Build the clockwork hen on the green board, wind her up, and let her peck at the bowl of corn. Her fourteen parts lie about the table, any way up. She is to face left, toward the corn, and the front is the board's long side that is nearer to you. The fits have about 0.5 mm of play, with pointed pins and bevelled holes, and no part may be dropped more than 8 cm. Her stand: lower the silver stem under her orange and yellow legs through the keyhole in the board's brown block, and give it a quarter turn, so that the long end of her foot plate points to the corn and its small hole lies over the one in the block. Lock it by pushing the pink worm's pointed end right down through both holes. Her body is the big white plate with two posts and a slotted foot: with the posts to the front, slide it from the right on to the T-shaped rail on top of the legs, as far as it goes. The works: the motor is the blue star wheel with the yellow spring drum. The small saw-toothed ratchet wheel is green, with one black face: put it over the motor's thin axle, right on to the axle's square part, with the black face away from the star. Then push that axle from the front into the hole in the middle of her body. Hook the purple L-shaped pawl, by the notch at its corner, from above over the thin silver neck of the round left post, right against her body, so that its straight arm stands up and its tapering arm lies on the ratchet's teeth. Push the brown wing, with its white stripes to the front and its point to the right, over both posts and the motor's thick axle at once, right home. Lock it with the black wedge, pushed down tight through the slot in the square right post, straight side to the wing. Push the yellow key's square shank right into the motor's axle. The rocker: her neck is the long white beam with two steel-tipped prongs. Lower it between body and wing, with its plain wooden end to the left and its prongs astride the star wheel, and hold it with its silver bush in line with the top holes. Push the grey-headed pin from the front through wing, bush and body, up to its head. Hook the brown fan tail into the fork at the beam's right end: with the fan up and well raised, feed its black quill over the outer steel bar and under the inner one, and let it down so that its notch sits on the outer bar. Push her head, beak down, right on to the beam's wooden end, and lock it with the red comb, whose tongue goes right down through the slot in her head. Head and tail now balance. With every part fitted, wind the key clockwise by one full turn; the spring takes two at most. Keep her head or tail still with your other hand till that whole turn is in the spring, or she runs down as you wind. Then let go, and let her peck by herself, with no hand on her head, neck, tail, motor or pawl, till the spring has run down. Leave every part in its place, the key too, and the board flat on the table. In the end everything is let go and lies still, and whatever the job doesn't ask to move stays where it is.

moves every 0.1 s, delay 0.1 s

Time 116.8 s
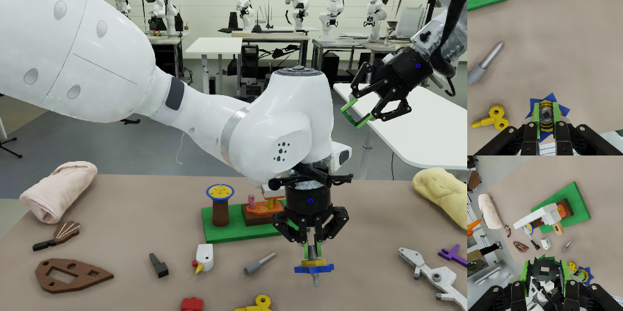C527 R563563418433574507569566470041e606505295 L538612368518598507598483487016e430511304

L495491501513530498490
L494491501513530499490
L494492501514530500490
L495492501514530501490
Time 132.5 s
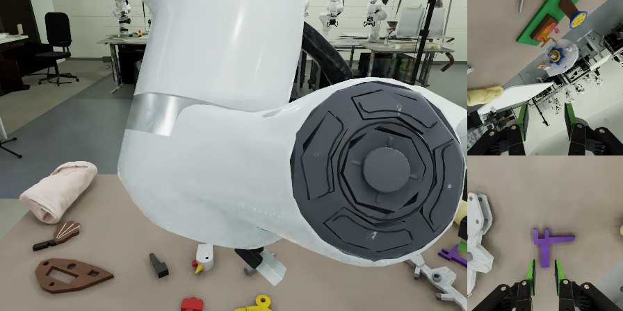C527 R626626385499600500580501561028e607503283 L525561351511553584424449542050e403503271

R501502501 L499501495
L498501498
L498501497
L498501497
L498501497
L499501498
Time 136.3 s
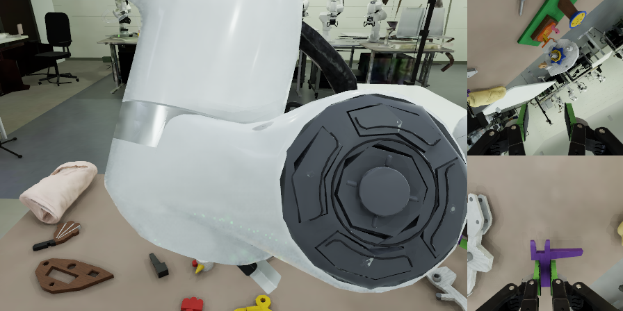C527 R627624386500600500580500561014e607503282 L525561349511553584426448543050e402503269

R499502500
hold
hold
hold
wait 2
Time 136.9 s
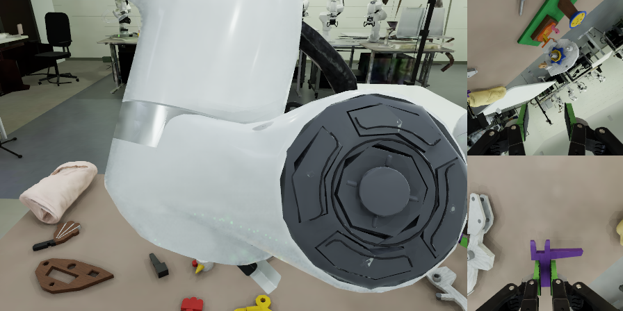C527 R626623386499600499580501561014e607503282 L525561349511553584426448543050e402503269

hold
R490493499498503503490 L501501508499504505478
R480485498497506506490 L503501515498508509478
R462472497493510511490 L506506528496513512481
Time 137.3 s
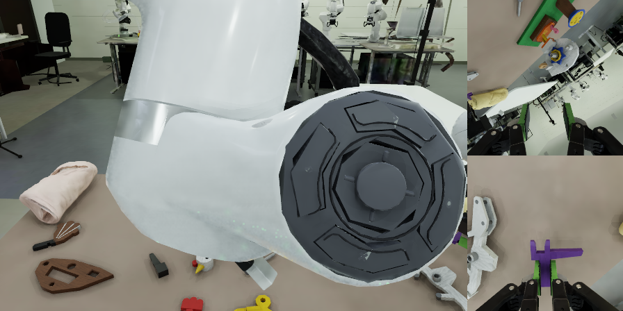C527 R624622385496600498581504558014e607503282 L525561351512554584430445545043e402503270

R452465495491514514490 L507512534496517514490
R445462495488516516490 L506515530497510508500
R445463495487516516490 L504514521499503502500
R443465495485516516490 L504506506
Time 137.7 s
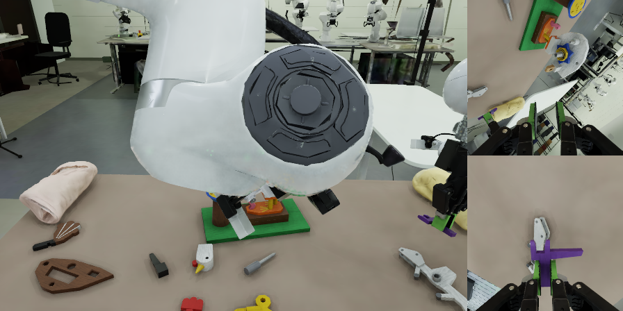C527 R604608384474596488588528537014e606503281 L527566363517560578447438558028e405502276

R442467496484516515490
R440469495483515515490 L500498500
R440470495482515515490
R439473495480514515490
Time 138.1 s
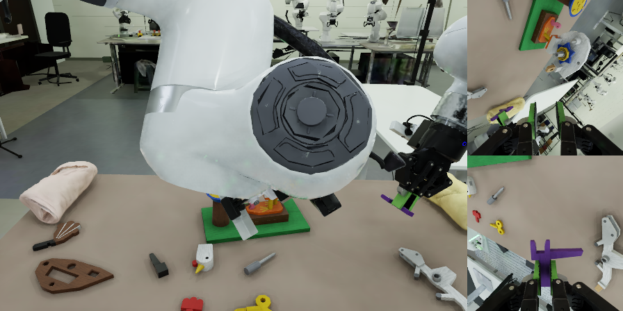C527 R578595382449582476584554506014e606504286 L528567364517559579447438558028e406502277

R439475496479513514490
R437478496478512514490
R437478495477512514490
R439482494476510513490
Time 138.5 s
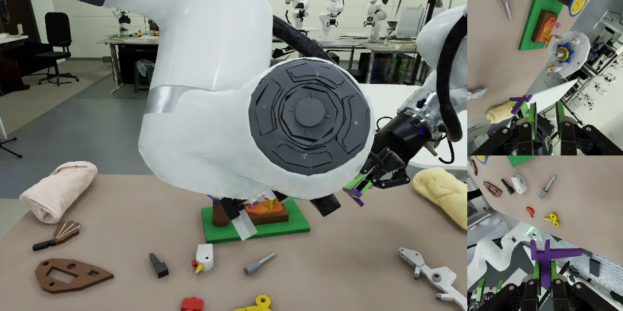C527 R552585380427559465568567471014e605505293 L528567364517559579448438558028e406502277

R442486495477508512490
R456491496483506509490
R471493498488504506490
R489495498494502502490
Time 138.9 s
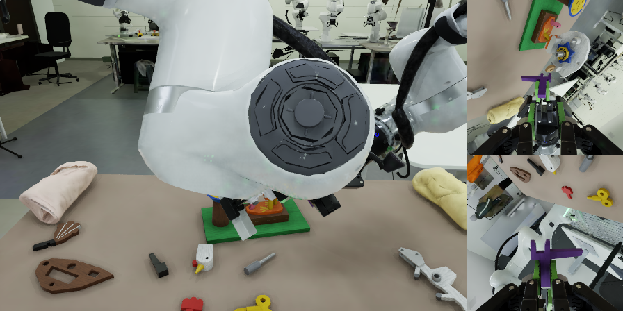C527 R531580378416536460553564445014e603507299 L528567364517559579448438558028e406502277

R496498498
hold
hold
L501505507
L502509514
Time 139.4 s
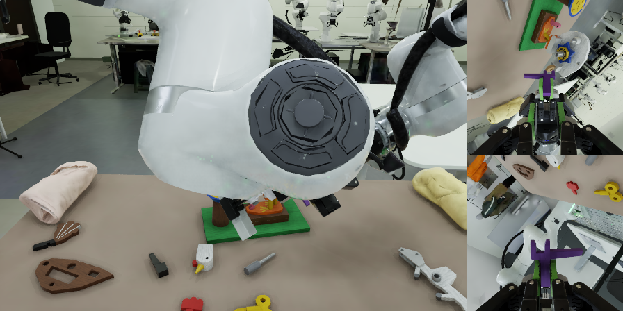C527 R529579378415533460552563442014e603507300 L528567364517559579447438558028e406502277

L504513518
L506512517500501501500
L505509513
L504508512
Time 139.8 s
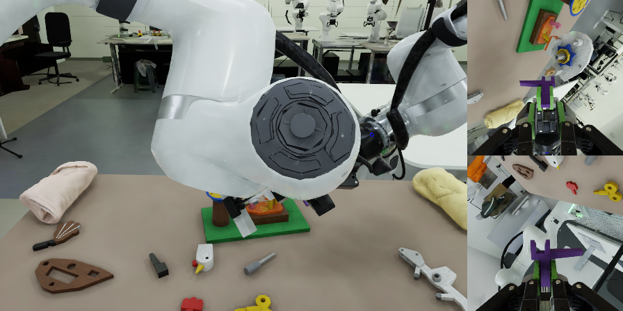C527 R529579378415533460552563442014e603507300 L529572371517559579448437558028e409503281

L504507511
L504507510
L503504506
L502501502
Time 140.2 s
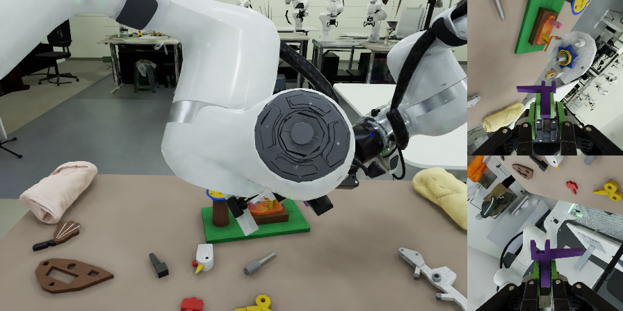C527 R529579378415533460552563442014e603507300 L530575375517559579449437558028e412503284

L501499500500500500472
L500500500500500500472
L500500500500500500475
L500500500500500500484
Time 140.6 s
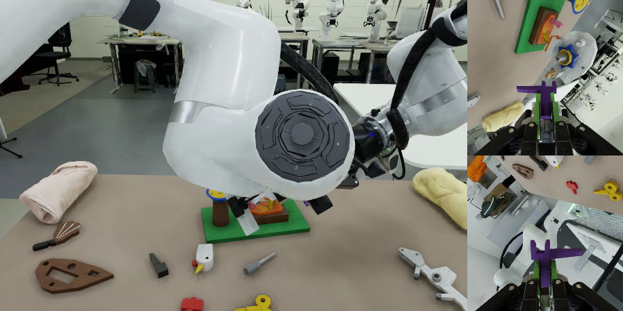C527 R529579378415533460552563442014e603507300 L530575375517559579449437558015e412503284

L500499500500500500486
L500499500500500500486
L500499501500500500486
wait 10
R500500500
hold
R500500500500500500514
R500500500500500500508
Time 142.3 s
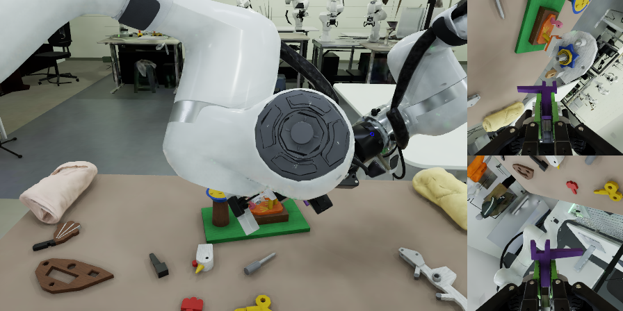C527 R529579378415533460552563442013e603507300 L530575375517559579449437558014e412503284

R500500500500500500508
L500501498
L500501498
L500501498
L500501498
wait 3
R508496505
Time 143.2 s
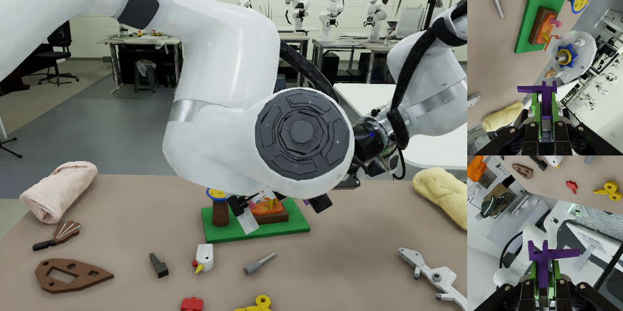C527 R529579378415533460552563442021e603507300 L530575375517559579449437558014e412503284

R515493509
R525486517506500499540
R528482523511500498540
R527475530522500495540 L498498507497496497490
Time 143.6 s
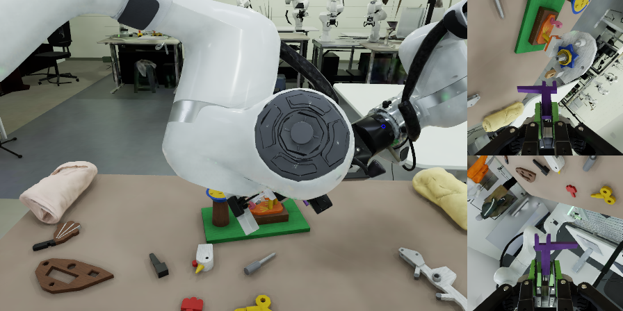C527 R536575383415537462552566446028e604507299 L530575375517559579449437558014e412503284

R525473534530499493537 L495495513494493493490
R522475536532498490529 L491491524488489488490
R522480536530497490519 L489491529484485484490
R523487538530495489510 L487491535482482483490
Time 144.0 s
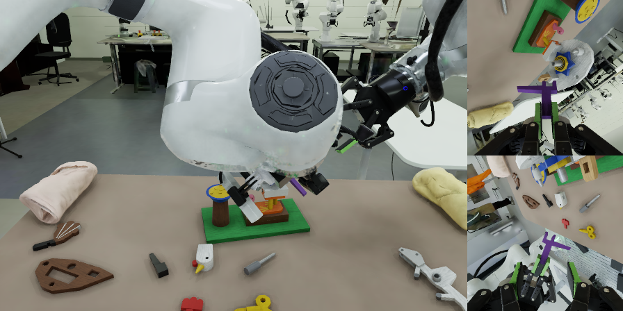C527 R547564398421558481561576478065e605505294 L526572382515566574432453556014e412503286

R524488537530494488500 L488492534481480484490
R522489534527494486500 L488495534481479485490
R520492532525494486500 L488495535482478486490
R514498524517495489500 L488498535482477488490
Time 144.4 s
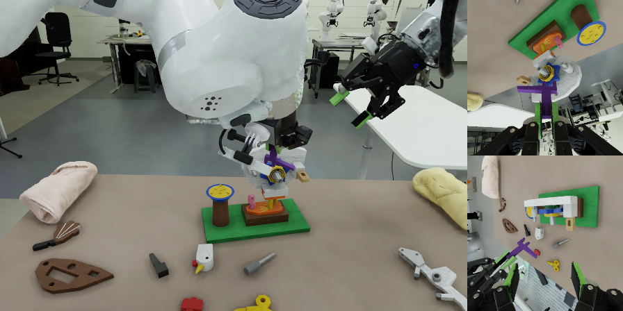C527 R557559413434575504575564516071e605505292 L520569397512580558409486539014e414504292

R510499516511496493500 L488499535482476489490
R505500508505498497500 L489501535483475490490
R502500504 L489503535483475490490
L491507529486479493490
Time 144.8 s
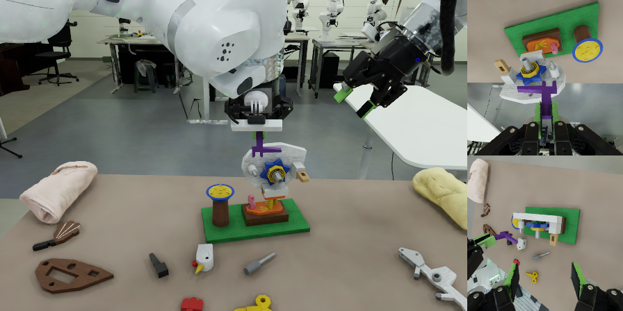C527 R560558419441580512579555527071e604505292 L513569412508591540400508502014e419507303

L492509525488482495490
L498514511494490498490
L501517504
L502511499
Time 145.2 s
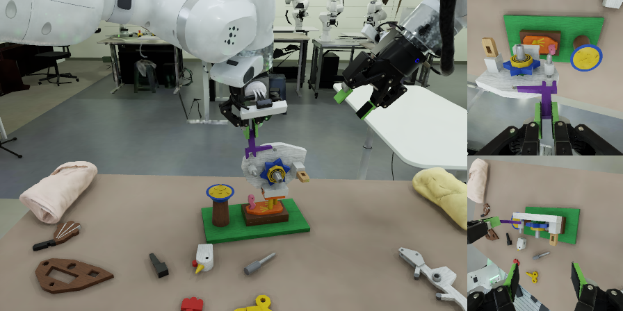C527 R560559419441580512579555527071e604505292 L511574420506595529403512480014e424512312

L500503500
L499497501
hold
hold
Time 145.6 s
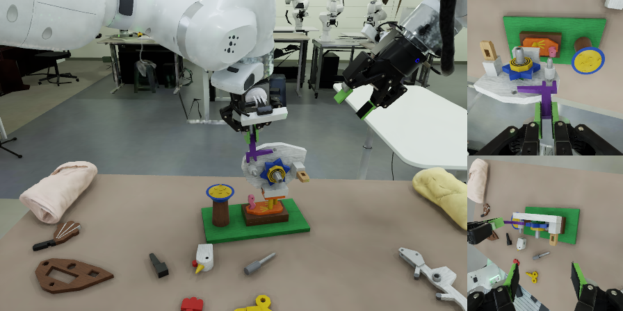C527 R560559419441580512579555527071e604505292 L511576420506595530403512480014e424512312

hold
L500503504499501500490
L500506509499502500490
L501509507
L502509503
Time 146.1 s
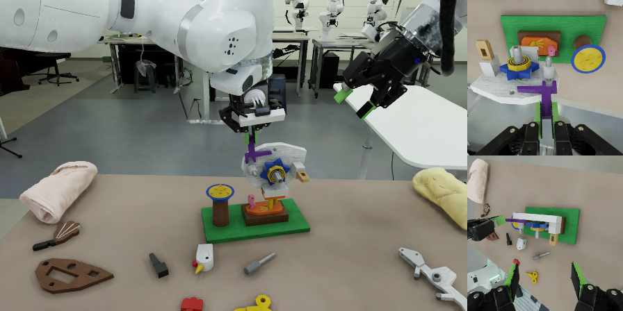C527 R560559419441580512579555527071e604505292 L510578422506596529402512482014e424513313

L502509498
L501509499
L500506500
hold
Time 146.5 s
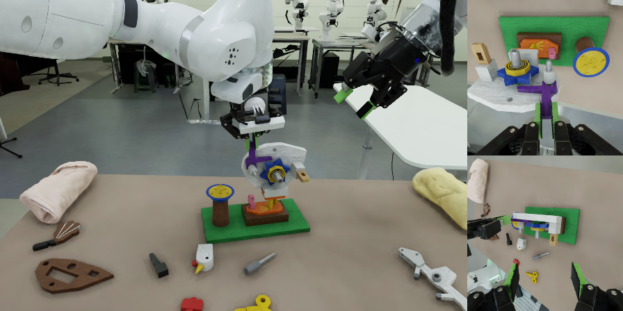C527 R560559419441580512579555527071e604505292 L511582422506596528402512482014e425513314

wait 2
L501503500
L500507500499499500490
L500506500
L500503500
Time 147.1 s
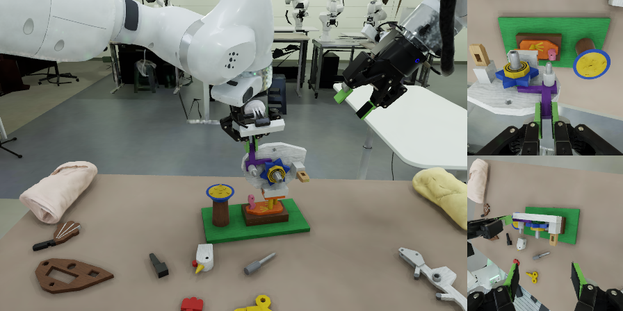C527 R560559419441580512579555527071e604505292 L511583422506596528403512481014e425513314

hold
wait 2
L500500500
L500500500500500500514
L500500500500500500508
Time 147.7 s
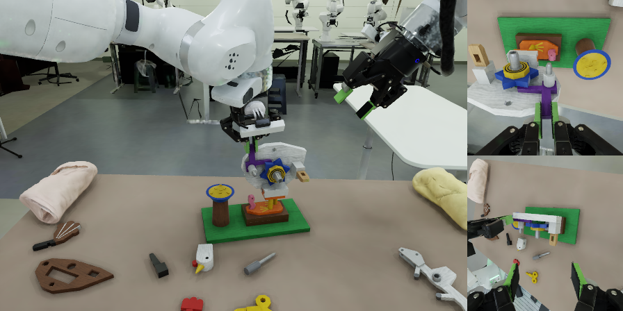C527 R560559419441580512579555527071e604505292 L511584422506596528403512481014e425513315

L500500500500500500508
hold
hold
hold
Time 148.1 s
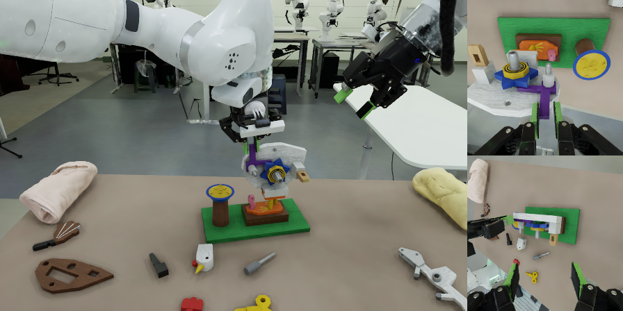C527 R560559419441580512579555527071e604505292 L511584422506596528403512481021e425513314

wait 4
L499491497
L498482495
L484478486498496499519
L471482480497492499519
L452498475495488498516
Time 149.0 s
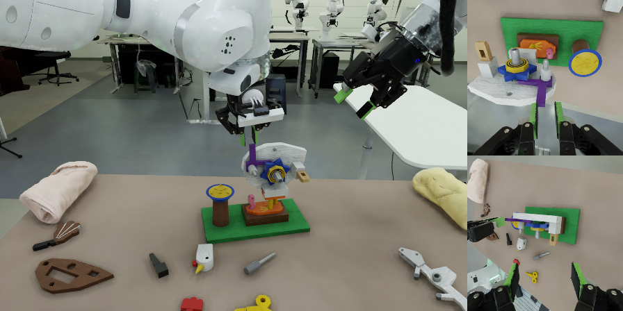C527 R560559419441580512579555527071e604505292 L507577419506596527404513477029e422511311

L444510472494485497508
L439519472494483497500
L442518473495483497500
L445520472495484497500
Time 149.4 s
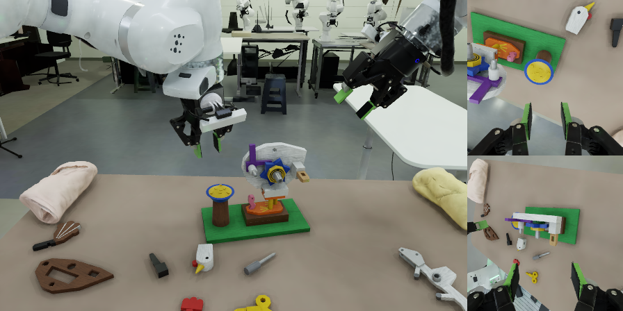C527 R560559419441580512579555527071e604505292 L484580408504598520412513454041e411505298

L444521474495484497500
L444525474495484498500
L445526474495484499500
L447528474495484499500
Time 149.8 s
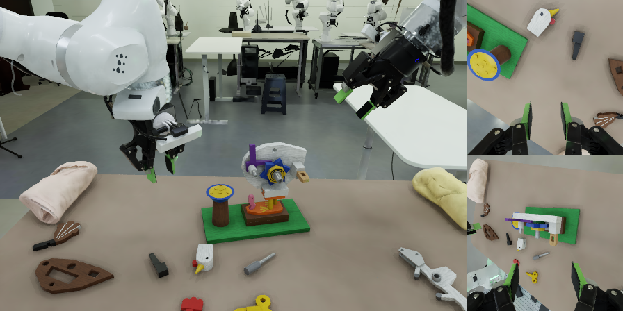C527 R560559419441580512579555527071e604505292 L460590398502599512427510433041e403502285

L447529475496485499500
L448530476496485499500
L449532476496485499500
L450534477496485500500
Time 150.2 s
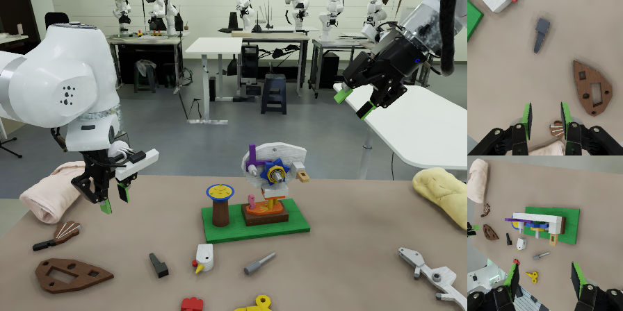C527 R560559419441580512579555527071e604505292 L437602388501600506445505417041e397502276

L451535477496485500500
L461540482497489500500
L471543487498492500500
L488538494499497501500
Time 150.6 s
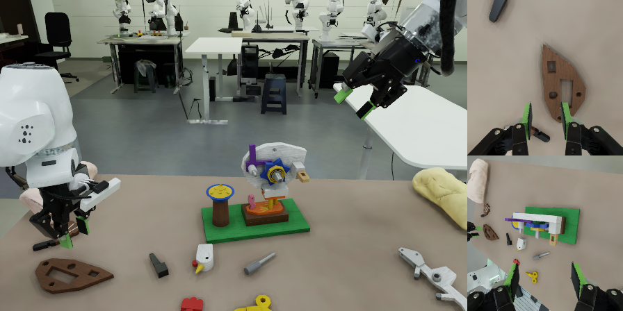C527 R560559419441580512579555527071e604505292 L418618379501600500463500407041e395503272

L497529499
L502512502
L499504500
L499498500
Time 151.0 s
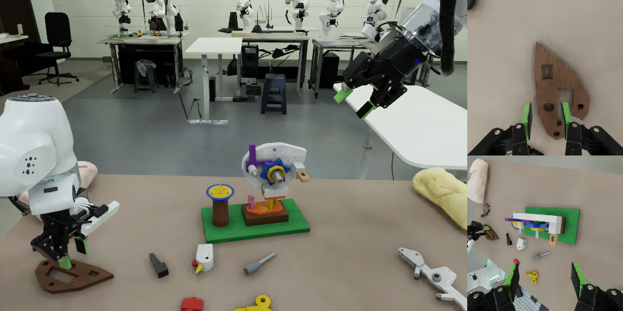C527 R560559419441580512579555527071e604505292 L417628379500600499464499407041e397502278

hold
hold
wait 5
L500507499
L499514498501499499500
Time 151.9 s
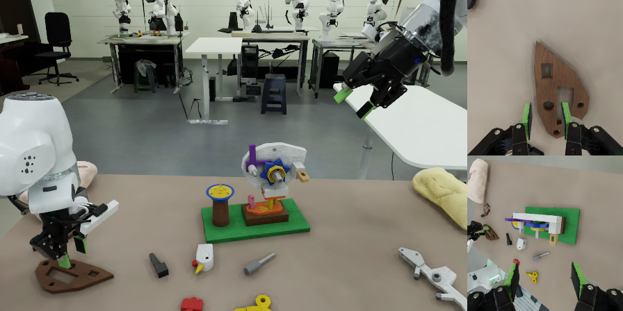C527 R560559419441580512579555527071e604505292 L416627378500600499464499407041e397502278

L500518500
L500516501
L502511502
L501508501
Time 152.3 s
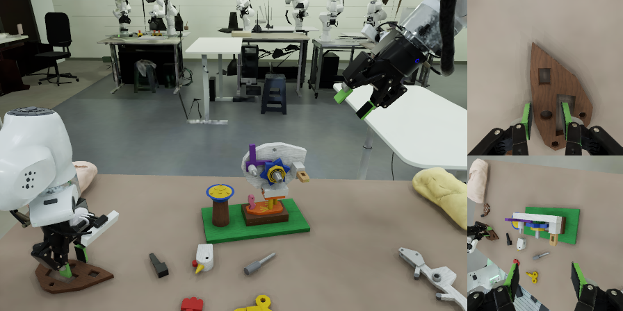C527 R560559419441580512579555527071e604505292 L416633378500600500464500407041e397502281

L501505501
L501502501
L501500501500500500460
L501500501500500500460
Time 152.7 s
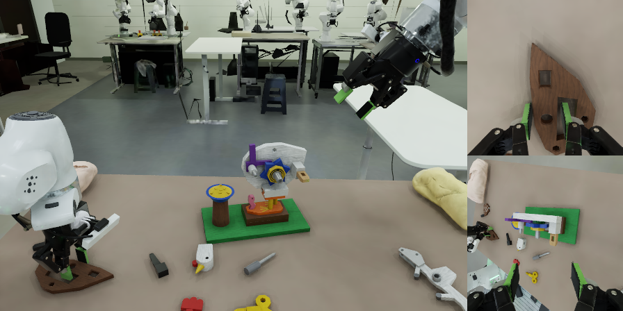C527 R560559419441580512579555527071e604505292 L416635378500600500464500407039e398502282

L501500501500500500462
L501501500500500500469
L501501500500500500469
L501501500500500500469
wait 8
L500488500
L500475500
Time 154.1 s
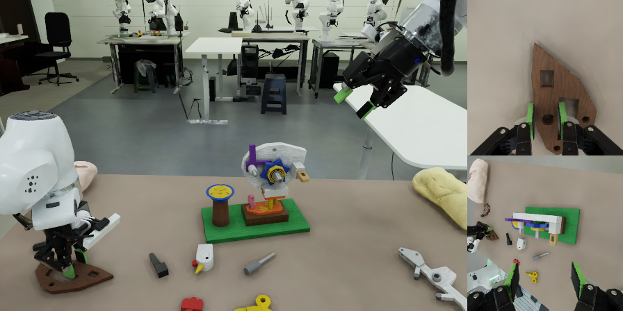C527 R560559419441580512579555527071e604505292 L416635378500600500464500407031e397502281

L499466500
L498467498
L498484499
L499494499
